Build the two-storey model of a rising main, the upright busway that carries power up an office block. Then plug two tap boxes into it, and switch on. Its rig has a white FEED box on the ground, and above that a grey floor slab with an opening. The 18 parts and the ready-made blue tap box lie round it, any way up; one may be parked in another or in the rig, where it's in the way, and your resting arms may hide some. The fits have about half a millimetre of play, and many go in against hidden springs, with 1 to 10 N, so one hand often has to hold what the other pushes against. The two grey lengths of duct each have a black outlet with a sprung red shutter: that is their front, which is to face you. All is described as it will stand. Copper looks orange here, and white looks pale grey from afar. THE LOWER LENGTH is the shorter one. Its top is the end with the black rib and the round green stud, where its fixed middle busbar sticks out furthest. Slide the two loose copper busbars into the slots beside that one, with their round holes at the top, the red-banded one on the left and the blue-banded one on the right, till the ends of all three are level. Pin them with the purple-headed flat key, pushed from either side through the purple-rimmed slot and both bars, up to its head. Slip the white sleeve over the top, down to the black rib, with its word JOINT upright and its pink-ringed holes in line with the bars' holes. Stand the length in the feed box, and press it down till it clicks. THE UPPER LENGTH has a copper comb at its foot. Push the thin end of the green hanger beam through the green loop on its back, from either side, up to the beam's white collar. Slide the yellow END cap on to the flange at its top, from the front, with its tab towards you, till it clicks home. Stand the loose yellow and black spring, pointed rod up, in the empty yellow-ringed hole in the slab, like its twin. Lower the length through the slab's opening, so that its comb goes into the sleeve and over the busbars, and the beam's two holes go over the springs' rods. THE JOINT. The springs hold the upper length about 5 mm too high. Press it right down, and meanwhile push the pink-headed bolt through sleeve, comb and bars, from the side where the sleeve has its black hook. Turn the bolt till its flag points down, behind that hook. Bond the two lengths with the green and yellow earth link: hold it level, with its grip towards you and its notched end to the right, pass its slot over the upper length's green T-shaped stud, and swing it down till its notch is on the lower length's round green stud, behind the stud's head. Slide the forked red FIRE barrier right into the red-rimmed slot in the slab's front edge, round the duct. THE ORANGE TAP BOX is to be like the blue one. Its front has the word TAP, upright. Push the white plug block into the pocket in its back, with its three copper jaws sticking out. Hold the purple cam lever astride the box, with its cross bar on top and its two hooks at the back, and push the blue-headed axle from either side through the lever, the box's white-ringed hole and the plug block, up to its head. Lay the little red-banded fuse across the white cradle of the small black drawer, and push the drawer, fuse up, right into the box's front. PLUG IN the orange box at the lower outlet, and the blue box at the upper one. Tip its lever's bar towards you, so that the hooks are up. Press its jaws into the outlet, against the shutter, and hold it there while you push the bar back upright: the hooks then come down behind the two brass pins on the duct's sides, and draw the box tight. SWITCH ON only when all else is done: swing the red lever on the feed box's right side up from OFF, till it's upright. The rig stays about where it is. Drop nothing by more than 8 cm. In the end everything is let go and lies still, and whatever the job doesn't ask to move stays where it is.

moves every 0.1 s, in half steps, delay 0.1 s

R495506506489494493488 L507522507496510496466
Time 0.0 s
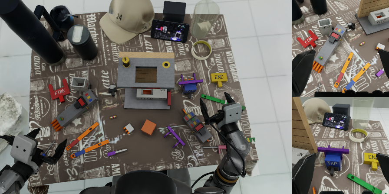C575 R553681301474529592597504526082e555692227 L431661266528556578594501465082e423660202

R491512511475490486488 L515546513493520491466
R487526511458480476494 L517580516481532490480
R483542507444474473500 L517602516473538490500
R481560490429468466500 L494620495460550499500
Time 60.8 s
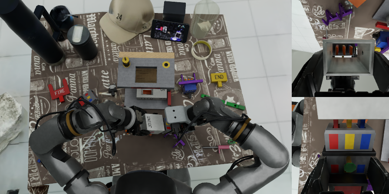C575 R518690277450585482486512598044e573640252 L500675276557582497487513598053e437639261

L506504499
L504504498
L502502498
hold
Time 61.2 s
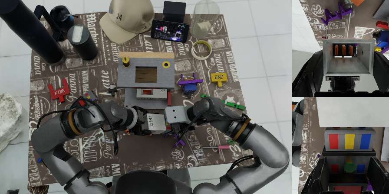C575 R518690277450585482486512598044e573640252 L501676276557582497487513598053e438639261

hold
L500502496
L502502496
hold
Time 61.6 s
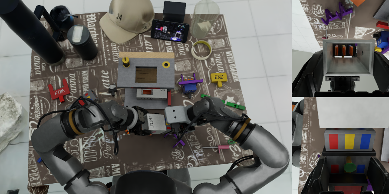C575 R518690277450585482486512598044e573640252 L501676276557582497487513598053e438639262

hold
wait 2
L502498500
L504500498
L504500498
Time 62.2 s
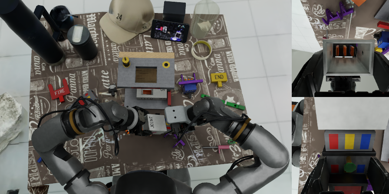C575 R518690277450585482486512598044e573640252 L501676276557582496487514598053e438639262

L504500500
L504500500
L504500502
L506502503
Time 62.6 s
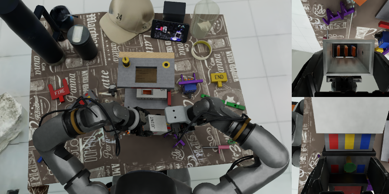C575 R518690277450585482486512598044e573640252 L502677275557582496487514598053e439639262

L508504503
L510504501
L510506501
L510506501
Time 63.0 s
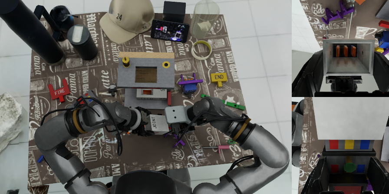C575 R518690277450585482486512598044e573640252 L503677275557582496487513598053e440640263

L512508501
L512508501
L512508501
L508504501
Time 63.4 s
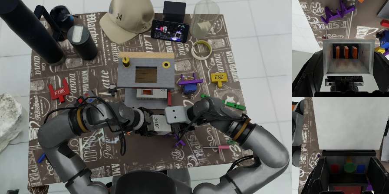C575 R518690277450585482486512598044e573640252 L505679276557582496487513598053e441640264

hold
hold
hold
R500500502 L500500502500500500514
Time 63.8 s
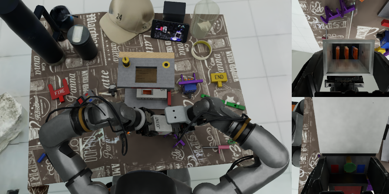C575 R518690277450585482486512598044e573640252 L506679276557582496487513598053e441641265

R500500504 L500500502500500500509
L500500502502500500507
hold
L492490501
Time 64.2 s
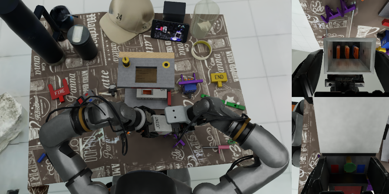C575 R518690277450585482486513598044e573640252 L506679276557582496487514598061e441640264

L486480501
L472468494
L463462491
R494504501517504508490 L448462471
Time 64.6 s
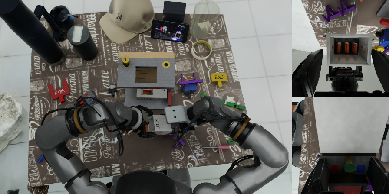C575 R518690277450584482486513598044e573640251 L503675275558582496487514598061e439639262

R486508503533508517490 L440462455
R469506515547516532490 L439470444
R449498530556520547490 L445478439
R440490547557534559490 L467490459
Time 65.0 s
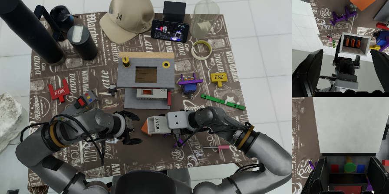C575 R516693278439580501494494600044e576642247 L492669269558582498485512598061e431636253

R437480557554544567490 L488496479
R440474561546554570490 L499500492e499490492
R447472558538560572490 L498502496e499488492
R461474559528568567490 L498506498
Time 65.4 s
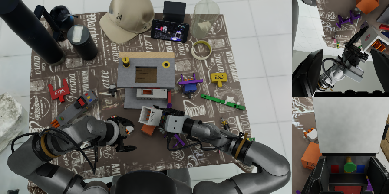C575 R506692288422546542530470590044e577652244 L490667265557582498487511599061e428635249

R471474558523574564490e464616503 L498508500
R479476552515574558490e450616500
R489470553512576551490
R504470547507566539490
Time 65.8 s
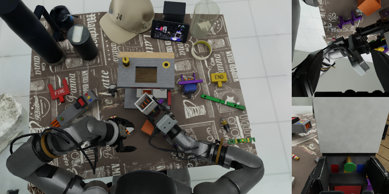C575 R499691296434516573571481568044e572670245 L489668265557582497487513598061e428634248

R507480531501554530490
R511486517500534518490
R505488506501518510490
R504488500504508504490
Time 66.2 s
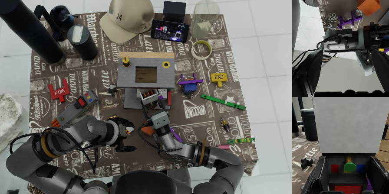C575 R500689303463505593593497537044e561681246 L489668265557582496487513598061e428634248

R496488496
R495490494
R495490494
R495490494
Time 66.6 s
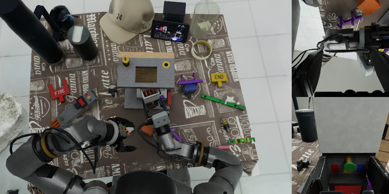C575 R501689304466504594594497535044e561682246 L489668265557582497487513598061e428634248

R495490494
R494492495
R496496496
hold
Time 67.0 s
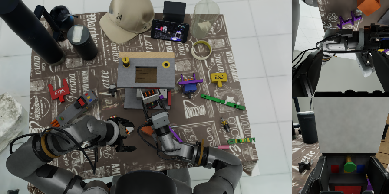C575 R500687303465503594594498535044e561682246 L489668265557582497487513598061e428634248

hold
hold
hold
R499496510498504500490
R496490518498510502490
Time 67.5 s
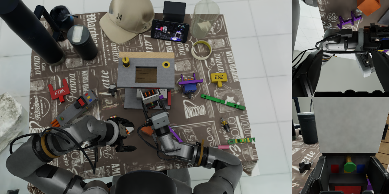C575 R500687303465502594594498535044e560682246 L489668265557582497487513598061e428634248

R498490528496518502490
R499492532496522500490
R505502535496526498490
R505506537498528496490
